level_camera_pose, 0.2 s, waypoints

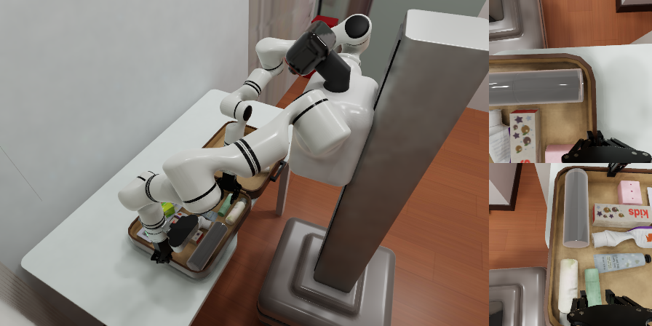R -58 832 652, -12 96 -24, -91 0 41, 34. L -229 851 436, 0 100 0, -48 0 -88, 6. Camera 894, 0 71 70, 100 0 0
R485708413488596476409500541034 L443713359500600500452500412006

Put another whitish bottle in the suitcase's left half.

R487706415488597477412500548033 L443713359500600500452500412000
